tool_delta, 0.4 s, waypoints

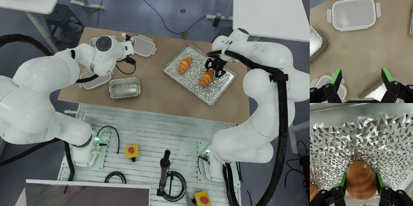R 380 1044 635, -29 93 -25, 65 0 -76, 62. L -153 920 668, 15 90 42, 88 7 -48, 83. Camera 1060, 2 92 39, 100 -2 0

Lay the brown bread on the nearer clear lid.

R496499494500500500456 L518536480517475455500
